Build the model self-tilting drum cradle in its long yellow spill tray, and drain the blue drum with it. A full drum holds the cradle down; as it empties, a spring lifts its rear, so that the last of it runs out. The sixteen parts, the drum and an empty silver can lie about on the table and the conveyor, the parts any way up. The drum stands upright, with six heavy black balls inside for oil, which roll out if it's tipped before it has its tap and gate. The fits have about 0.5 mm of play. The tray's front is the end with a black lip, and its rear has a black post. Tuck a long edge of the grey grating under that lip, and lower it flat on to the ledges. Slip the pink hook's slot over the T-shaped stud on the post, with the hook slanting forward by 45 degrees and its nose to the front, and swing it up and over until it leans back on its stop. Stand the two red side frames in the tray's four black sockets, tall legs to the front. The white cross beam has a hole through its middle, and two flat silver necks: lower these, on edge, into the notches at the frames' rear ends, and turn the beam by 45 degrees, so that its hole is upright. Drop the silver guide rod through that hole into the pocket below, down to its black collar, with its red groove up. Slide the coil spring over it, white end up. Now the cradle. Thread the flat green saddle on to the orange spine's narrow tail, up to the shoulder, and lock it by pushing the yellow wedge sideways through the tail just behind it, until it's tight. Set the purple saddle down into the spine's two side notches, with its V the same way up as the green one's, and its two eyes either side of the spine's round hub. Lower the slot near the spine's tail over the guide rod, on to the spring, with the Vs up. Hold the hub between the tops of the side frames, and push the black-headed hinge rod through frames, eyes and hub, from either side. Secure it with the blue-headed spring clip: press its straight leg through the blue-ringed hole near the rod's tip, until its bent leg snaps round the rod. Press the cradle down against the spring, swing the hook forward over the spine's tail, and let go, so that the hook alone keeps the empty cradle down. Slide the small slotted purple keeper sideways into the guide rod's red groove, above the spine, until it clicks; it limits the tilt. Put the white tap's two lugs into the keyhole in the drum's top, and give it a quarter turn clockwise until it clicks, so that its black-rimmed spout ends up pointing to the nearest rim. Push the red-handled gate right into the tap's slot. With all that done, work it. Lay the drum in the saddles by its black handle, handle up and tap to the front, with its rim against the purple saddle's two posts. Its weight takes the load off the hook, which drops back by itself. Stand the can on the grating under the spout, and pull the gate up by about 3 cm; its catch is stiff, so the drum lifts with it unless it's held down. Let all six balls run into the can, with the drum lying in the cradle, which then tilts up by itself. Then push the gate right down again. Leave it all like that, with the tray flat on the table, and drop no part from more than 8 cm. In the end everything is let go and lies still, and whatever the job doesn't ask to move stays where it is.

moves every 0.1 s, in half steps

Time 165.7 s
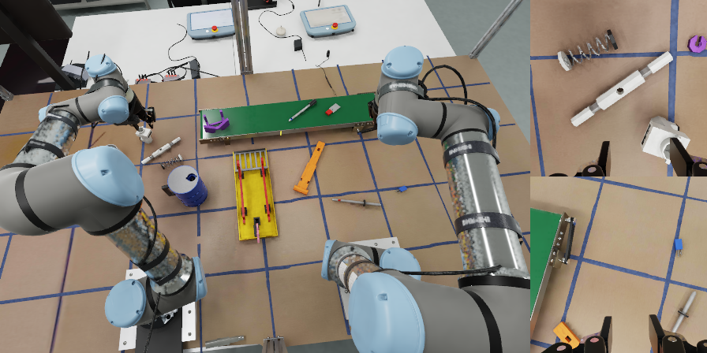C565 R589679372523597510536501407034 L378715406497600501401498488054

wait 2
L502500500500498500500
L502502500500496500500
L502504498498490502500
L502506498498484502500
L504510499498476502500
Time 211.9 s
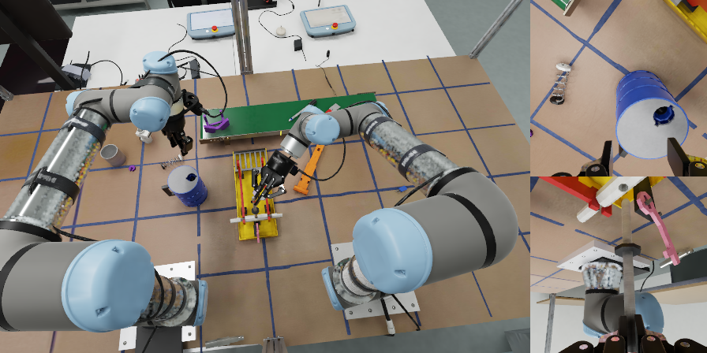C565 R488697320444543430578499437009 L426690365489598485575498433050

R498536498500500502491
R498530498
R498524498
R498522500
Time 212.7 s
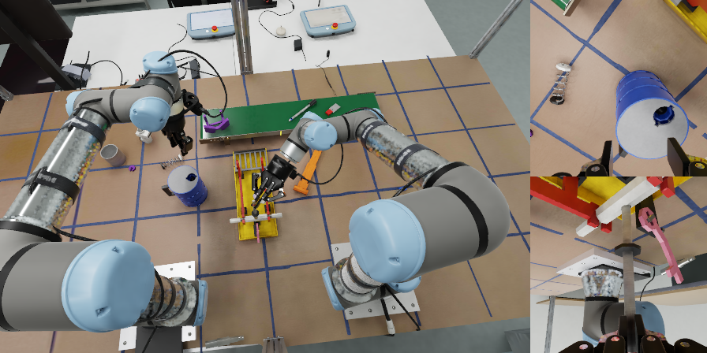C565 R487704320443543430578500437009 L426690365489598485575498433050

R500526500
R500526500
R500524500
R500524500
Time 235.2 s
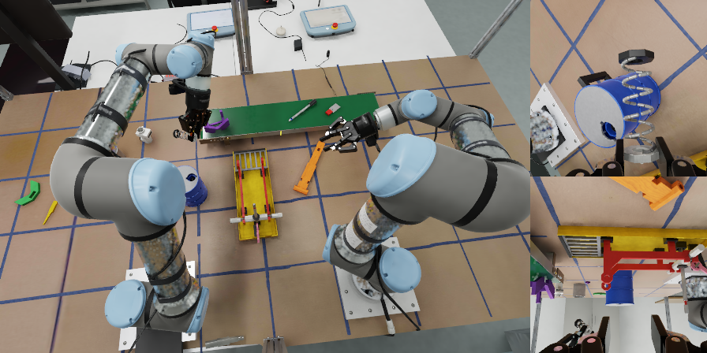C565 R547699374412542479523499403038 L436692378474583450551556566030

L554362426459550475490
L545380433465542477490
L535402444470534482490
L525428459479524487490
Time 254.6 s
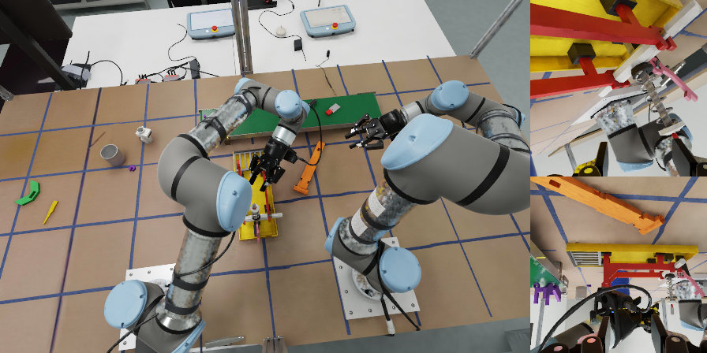C565 R569699376412542479523499403038 L488712340454542422566457438057

L465494600502520416500
L461492606505524414500
L458488610507528414500
L456484613508532416500
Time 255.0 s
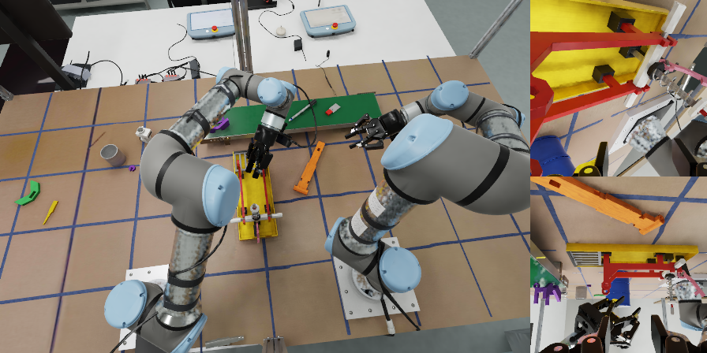C565 R569699376412542479523499403038 L483712352465557426541439433057

L451480617512536417500
L449476619514538421500
L447470618518542424500
L445466616519544428500
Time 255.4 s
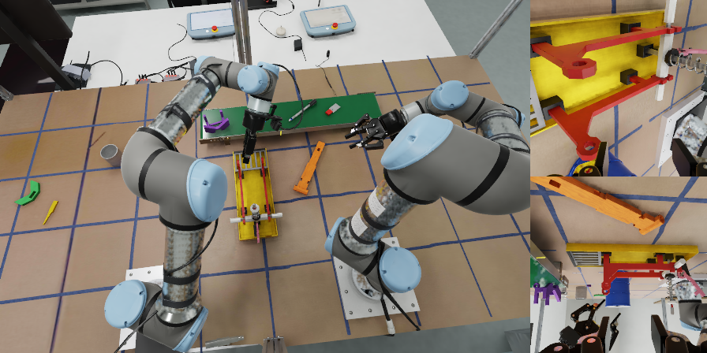C565 R569699376412542479523499403038 L478710364474570433512433426057

L444464612522546434500
L442462608524546438500
L441460601525546445500
L442458596524544451500
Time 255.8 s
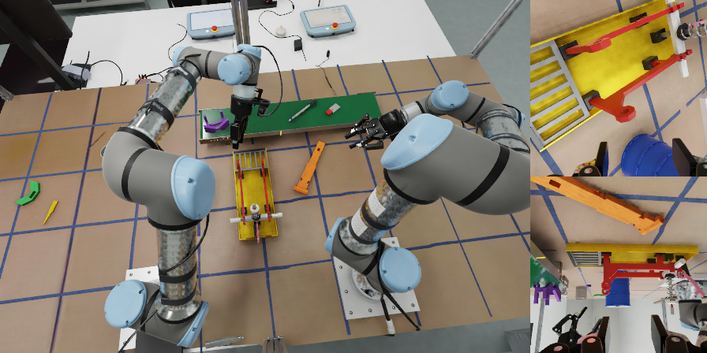C565 R569699376412542479523499403038 L471706379485582445477443421057

L445458588524542457500
L450460578523538465500
L453464569520534470500
L461468558517528476500
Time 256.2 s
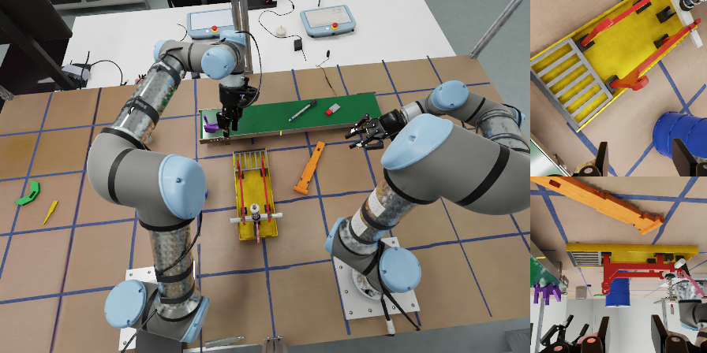C565 R569699376412542479523499403038 L465702389490589455456456422057

L466474544514524482500
L476480533510516487500
L483486520507510491500
L490490513505506495500
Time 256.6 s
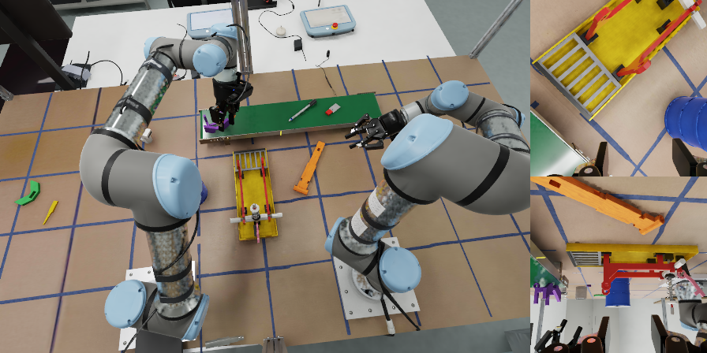C565 R569699376412542479523499403038 L462699393493591460447462424057

L493492507
L496494503
L498496502
L498496500
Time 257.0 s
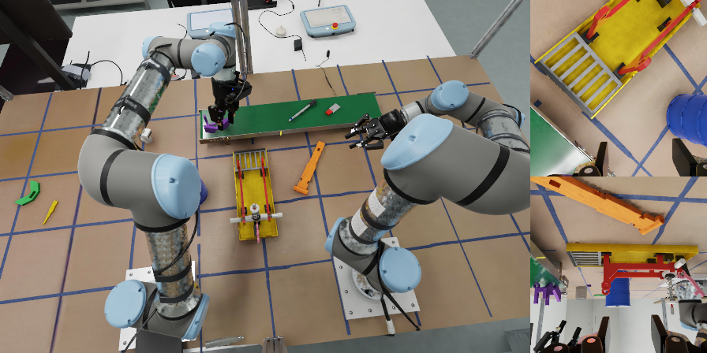C565 R569699376412542479523499403038 L462699394493592461446463424057

hold
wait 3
L497502506500502498500
L490510517505508495500
L477520535509518489500
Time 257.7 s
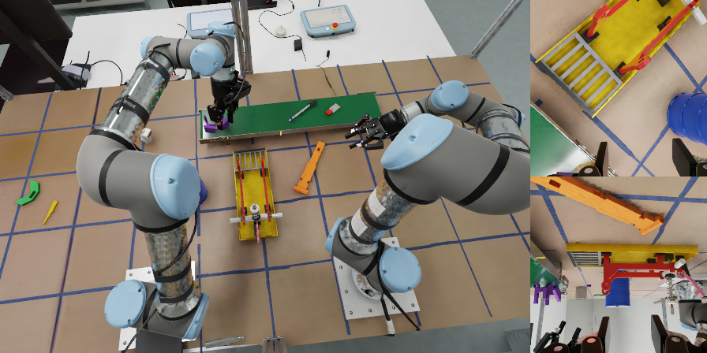C565 R569699376412542479523499403038 L461699395494592461445465425057

L461532558518530484500
L444540576525540479500
L430546592531550476500
L417548600535558476500
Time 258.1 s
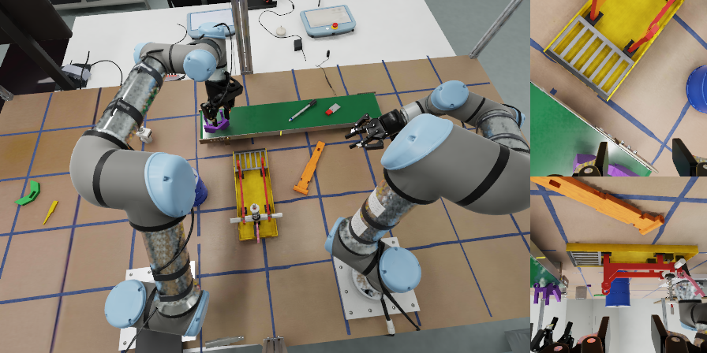C565 R569699376412542479523499403038 L456702401496595469433474430057

L408546603539564479500
L403542603541566481500
L404534595540564487500
L409528583537558491500
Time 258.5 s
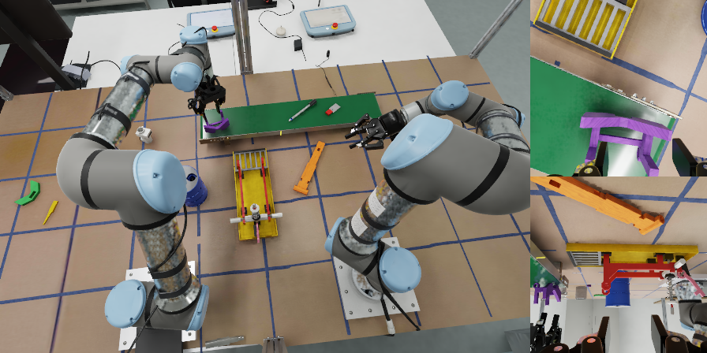C565 R569699376412542479523499403038 L444708415499599488414493450057

L421520567531550494500
L439514549523538497500
L460510531514524500500
L478506517508514501500
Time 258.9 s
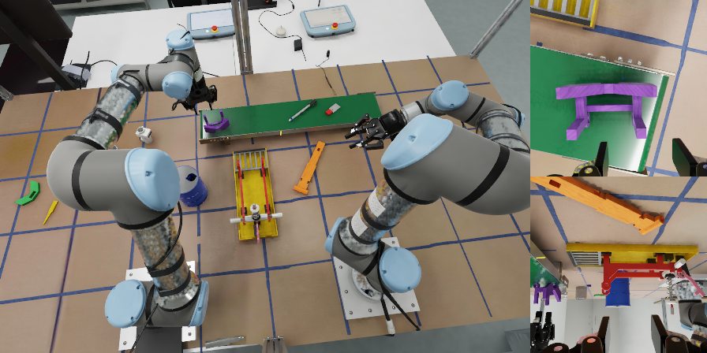C565 R569699376412542479523499403038 L436710422500600498407499464057

L489504509504506500500
L496502503
hold
hold
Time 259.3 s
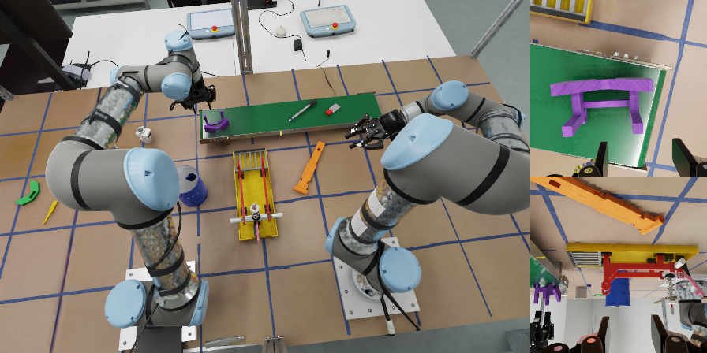C565 R569699376412542479523499403038 L435710423500600500406500467057

hold
L500512498500500500480
L500520496500500500480
L501528494500500500480
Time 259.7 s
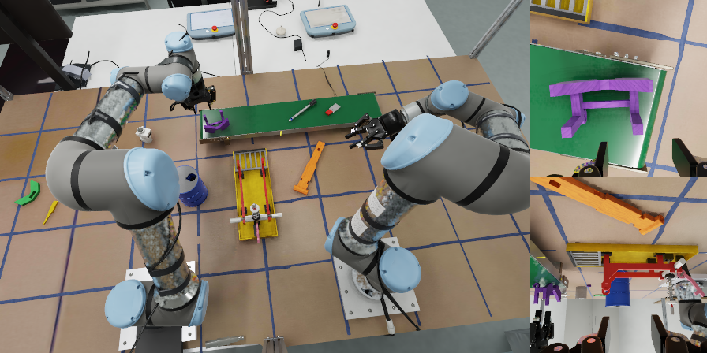C565 R569699376412542479523499403038 L435711422500600500406500467052

L503534492
L503536492500500500491
L503534492
L503532492
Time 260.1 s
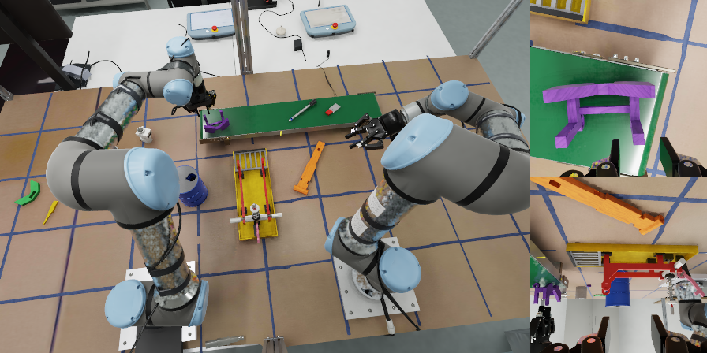C565 R569699376412542479523499403038 L435715422500600500406500467037

L503530492
L503528492
L503526494
L503522494
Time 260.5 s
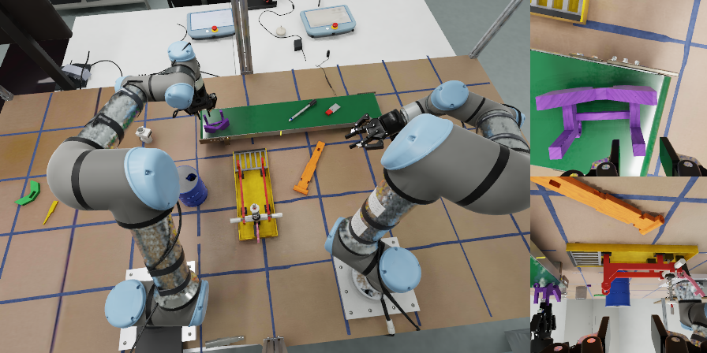C565 R569699376412542479523499403038 L435718421500600500406500467037

L502520496
L504518497
L504518499
L504518499
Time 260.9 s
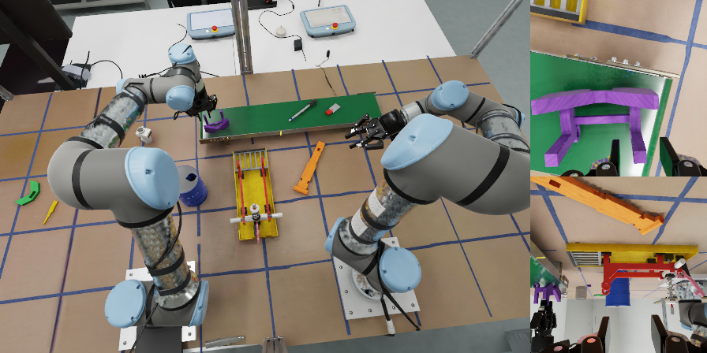C565 R569699376412542479523499403038 L435720421500600500406500467037

L502516498
L502516498
L502514498
L502512498
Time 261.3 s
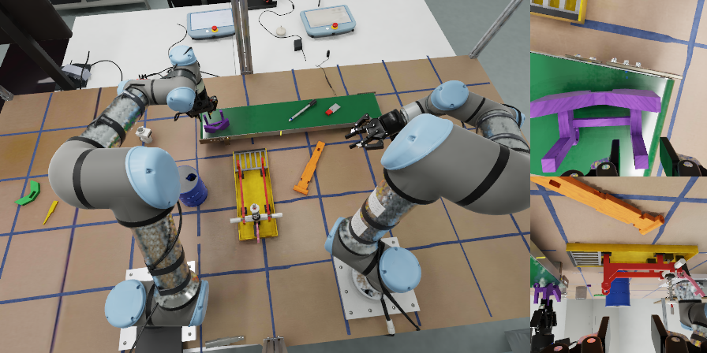C565 R569699376412542479523499403038 L435721421500600500406500467037

L502512498
L502510498
L502512498
L502512498
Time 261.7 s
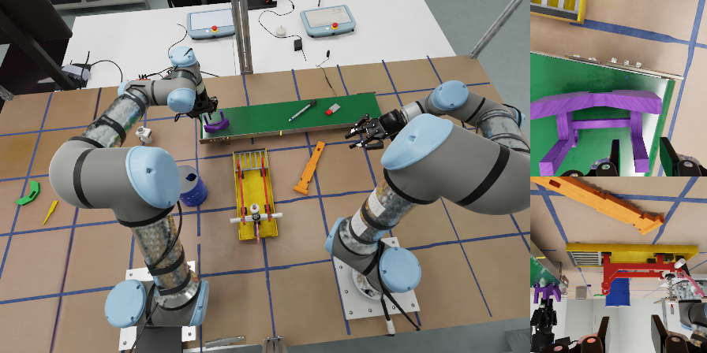C565 R569699376412542479523499403038 L435722420500600500406500467037

L502512498
L502512498
L502512498
L502512498
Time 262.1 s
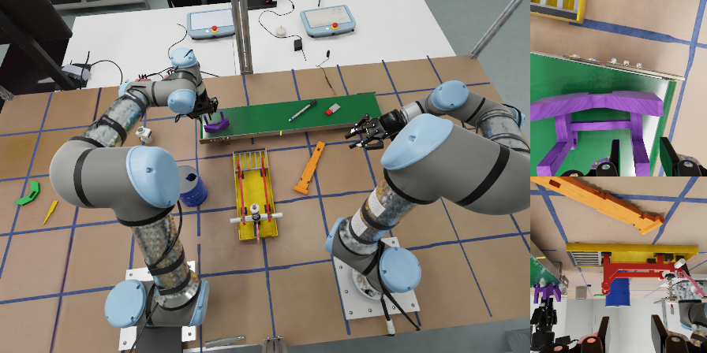C565 R569699376412542479523499403038 L435723420500600500406500467037

L502512500
L502510500
L502508500
L502506498
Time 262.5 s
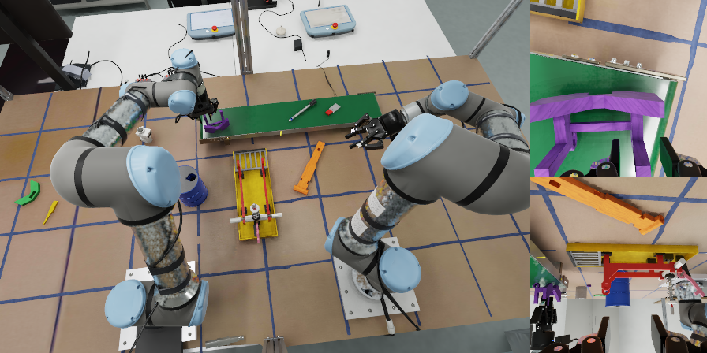C565 R569699376412542479523499403038 L435724420500600500406500467037

L502504498
L502504498
hold
hold
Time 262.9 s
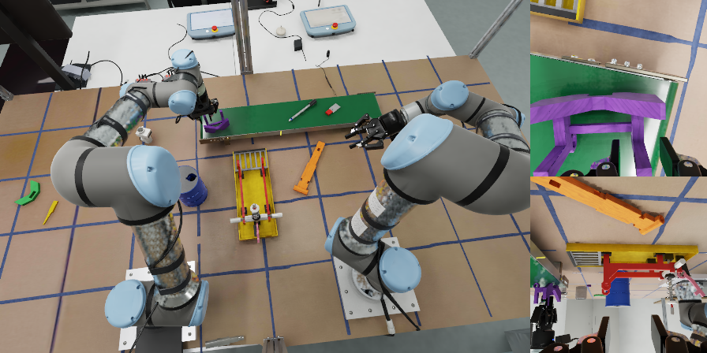C565 R569699376412542479523499403038 L436724420500600500406500467037

hold
hold
hold
L500498500500500500462
L500498500500500500462
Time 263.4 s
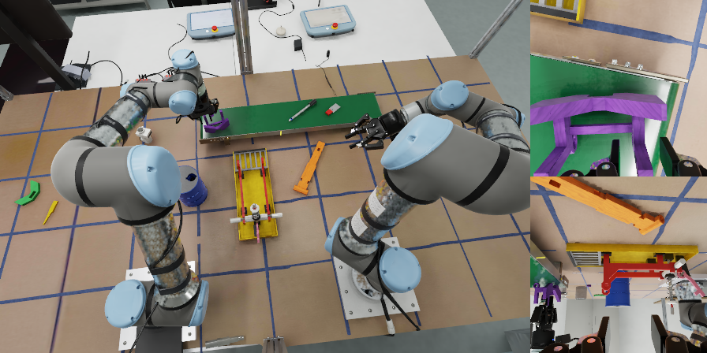C565 R569699376412542479523499403038 L436724420500600500406500467037

L500498500500500500462
hold
L500498502500500500474
L500498502500500500489
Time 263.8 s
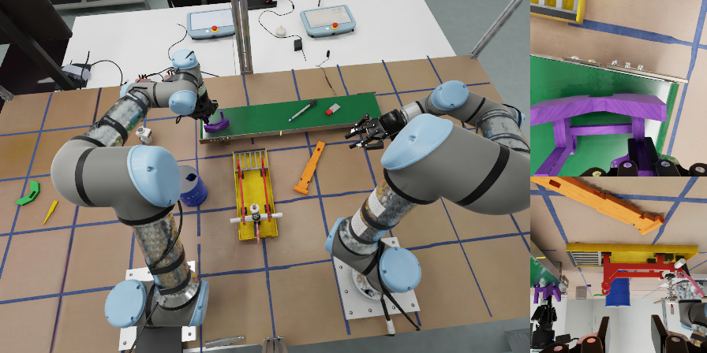C565 R569699376412542479523499403038 L436724420500600500406500467011

L500498502500500500489
L500498502500500500489
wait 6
L500490500
L500478500
L500466500
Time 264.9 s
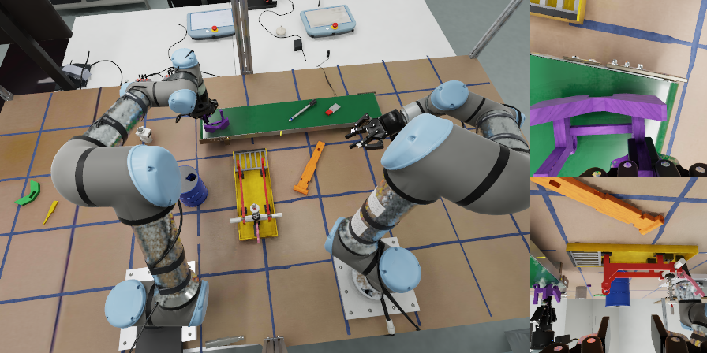C565 R569699376412542479523499403038 L436724420500600499406499467011

L500454500
L500448500
L500456500
L500466500
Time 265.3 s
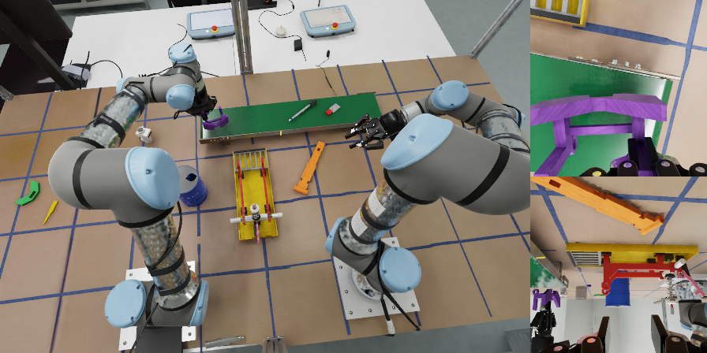C565 R569699376412542479523499403038 L436719420500600499406499467011

L500478500
L500486500
L500490500
L500492500
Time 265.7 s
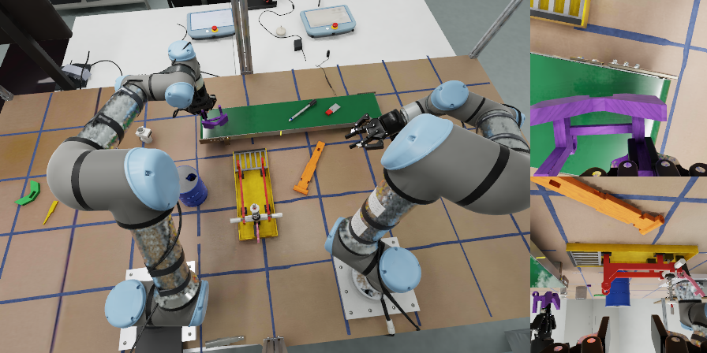C565 R569699376412542479523499403038 L436717420500600499406499467011

L500494500
hold
hold
hold
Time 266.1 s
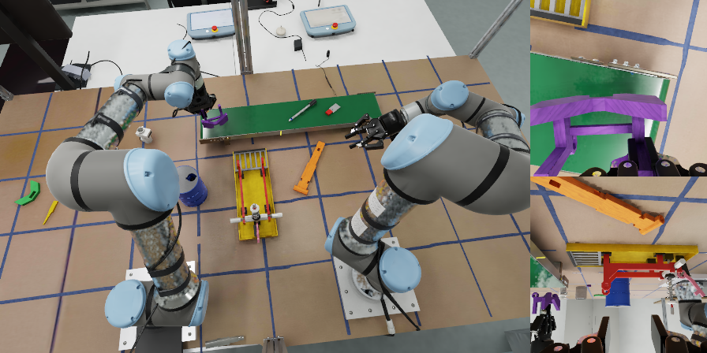C565 R569699376412542479523499403038 L436716420500600500406500467011

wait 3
L484502498
L439504488500504500490
L374506474500508500490
L306508452500512500490
L251512425500516500490
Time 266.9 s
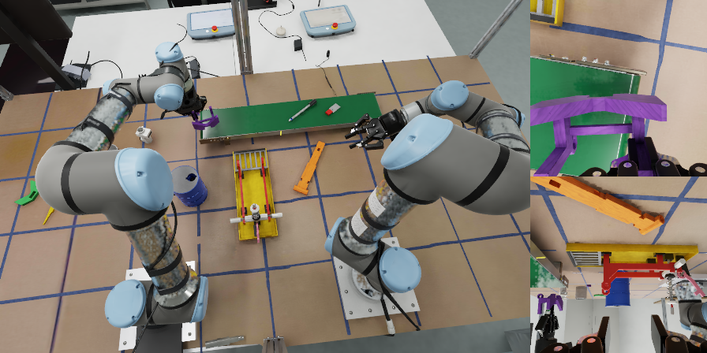C565 R569699376412542479523499403038 L423717418500600500405500469011

L293510434500514500490
L277512412500516500490
L277514396500516500490
L275516379500518500490
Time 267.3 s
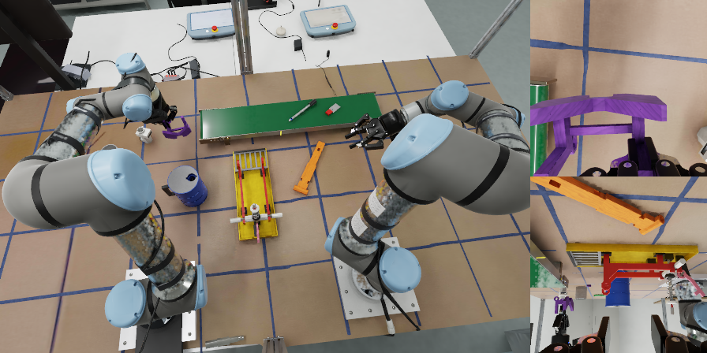C565 R569699376412542479523499403038 L396718408499600500403499476011

L327514402500514500490
L351514405500512500490
L393512424500510500490
L426508446500506500490
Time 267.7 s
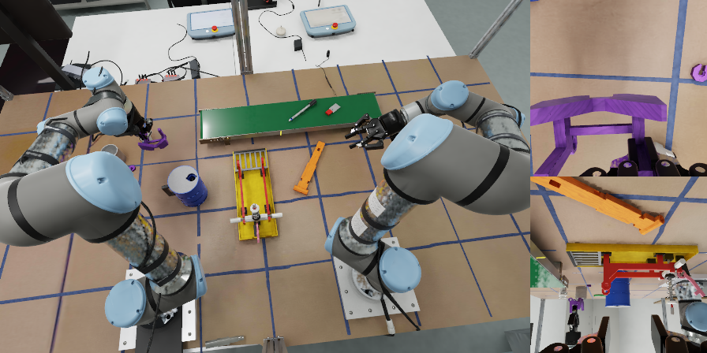C565 R569699376412542479523499403038 L376719397499600500402499481011

L456506466
L476504481
L489502491
L495502495
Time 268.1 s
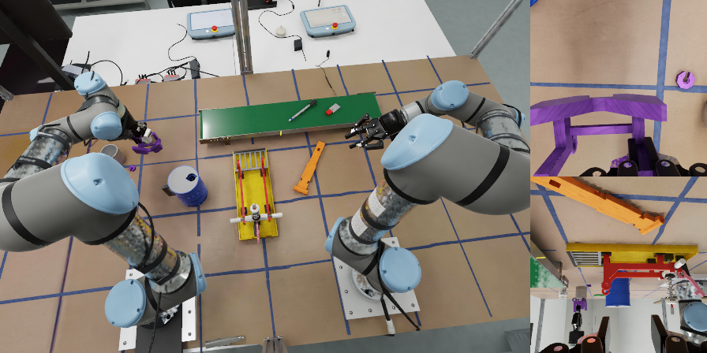C565 R569699376412542479523499403038 L372720394499600500402499482011

L496502498
hold
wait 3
L482508486
L430528447500504500490
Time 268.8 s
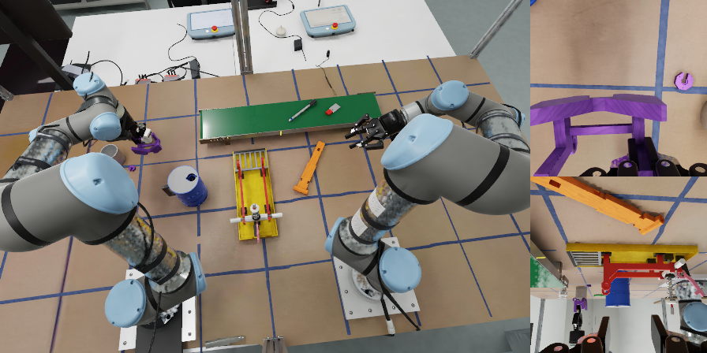C565 R569699376412542479523499403038 L371720393499600500402499482011

L368554393500506500490
L319578332500510502490
L345566354500508502490
L343574323500510502490
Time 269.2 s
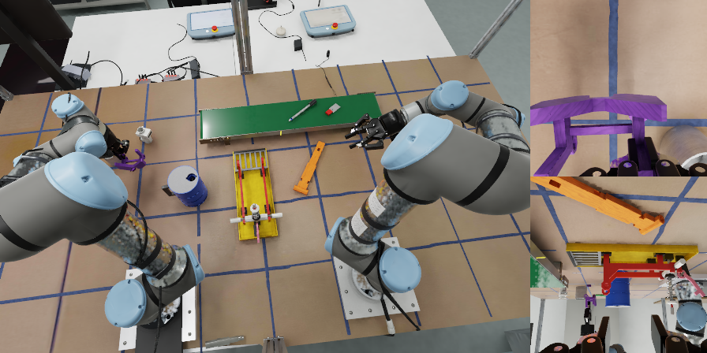C565 R569699376412542479523499403038 L353728378499600500401499486011

L363572320500510500490
L387562337500508500490
L422544379500506500490
L455528424
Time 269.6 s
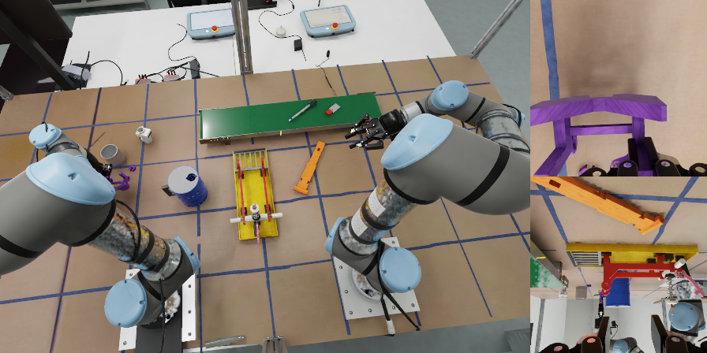C565 R569699376412542479523499403038 L339735359499600500401499489011

L477514459
L490506481
L495502491
hold
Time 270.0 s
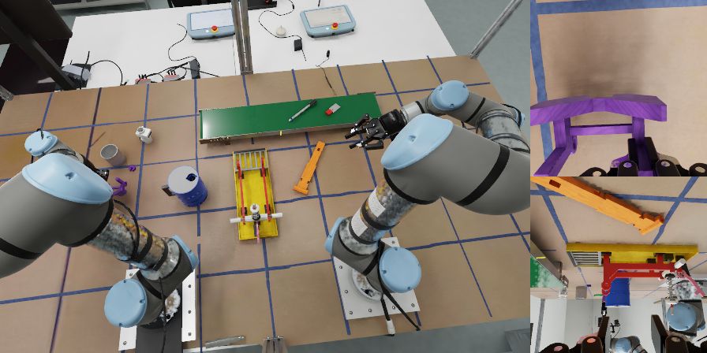C565 R569699376412542479523499403038 L337736355499600500401499490011

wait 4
L502506502
L502510502
L502514502
L502518500
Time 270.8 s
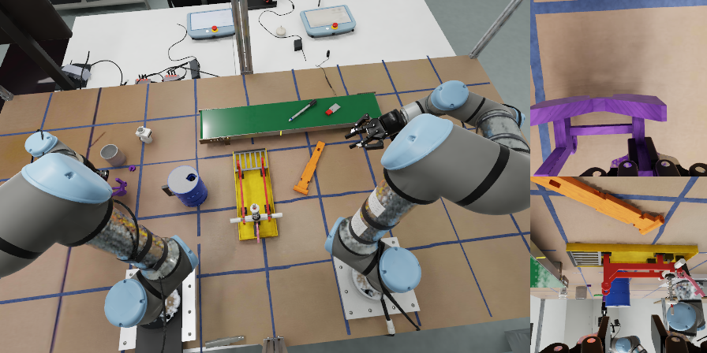C565 R569699376412542479523499403038 L337737355499600500401499490011

L502520500
L502518500
L502518500
L502516500
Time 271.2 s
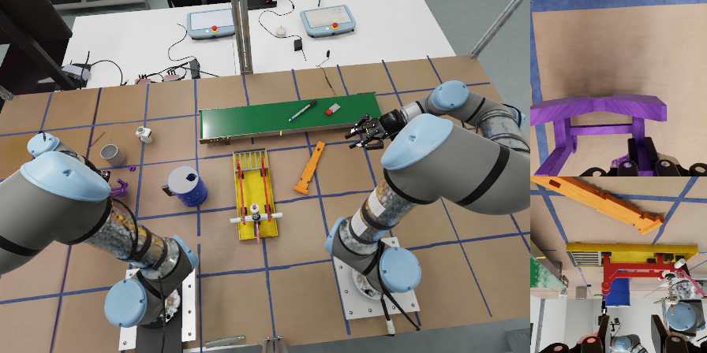C565 R569699376412542479523499403038 L337739355499600500401499490011

L502514500
L502514500
L502512500
L502512500
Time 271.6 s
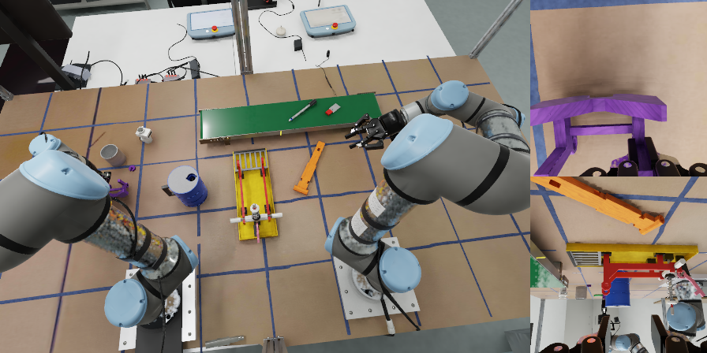C565 R569699376412542479523499403038 L337740355499600500401499490011

L502512500
L502512500
L502510498
L502510498
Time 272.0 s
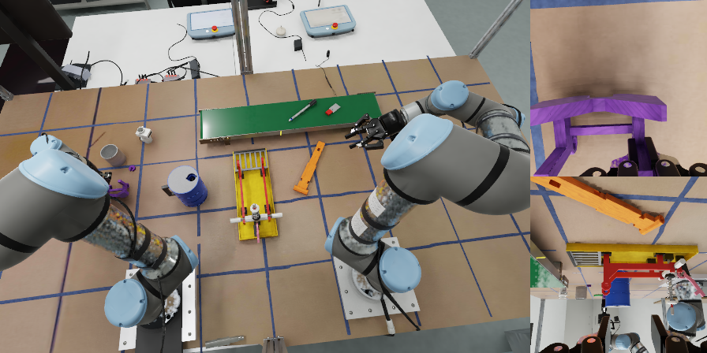C565 R569699376412542479523499403038 L337741355499600500401499490011

L502508498
L500510500
L500510500
L500510500
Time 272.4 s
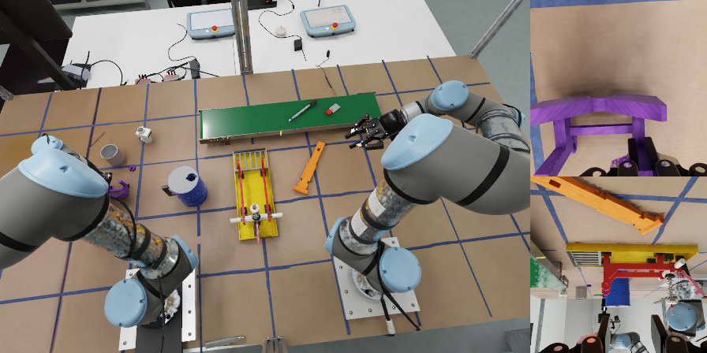C565 R569699376412542479523499403038 L337742355499600500401499490011

L500510500
L500508498
L502506498
L502504498
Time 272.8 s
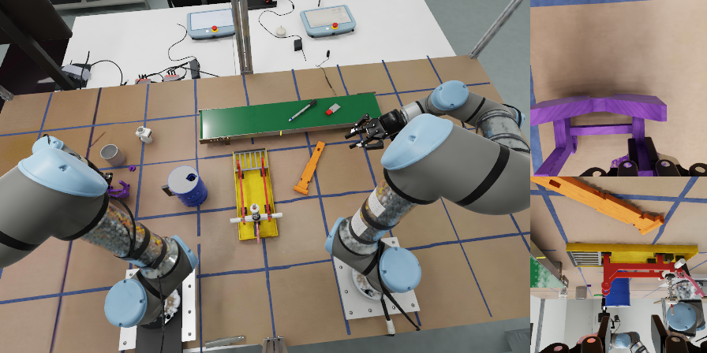C565 R569699376412542479523499403038 L337743355499600500401499490011

hold
hold
L500502500498500500527
L500502500498500500527
L500502500498500500527
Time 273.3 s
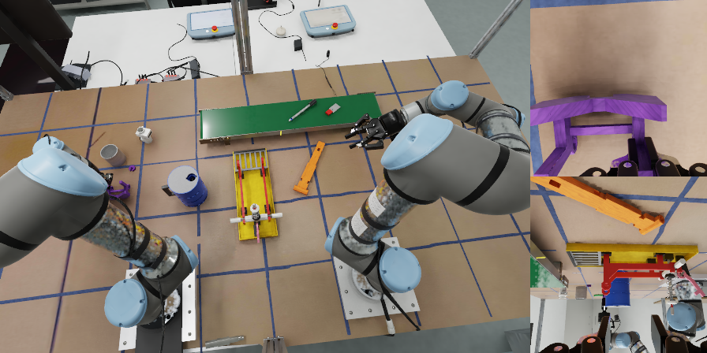C565 R569699376412542479523499403038 L337743355499600500401499490014

L500500502500500500527
L500498502500500500520
hold
hold
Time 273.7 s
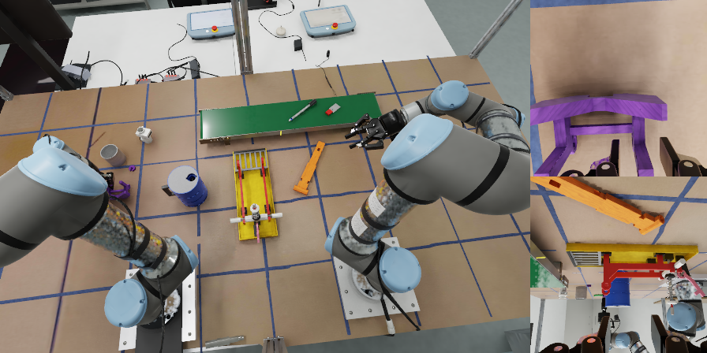C565 R569699376412542479523499403038 L337743355499600500401499490038

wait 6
L500488500
L500476500
L500466500
L500458500
L500454500
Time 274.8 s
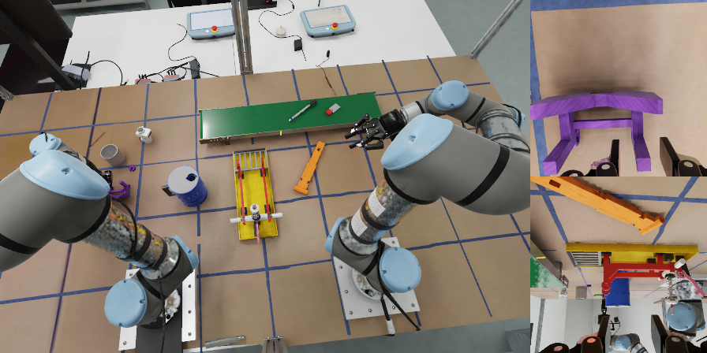C565 R569699376412542479523499403038 L337740355499600500401499490038

L500456500
L500466500
L500478500
L500488500
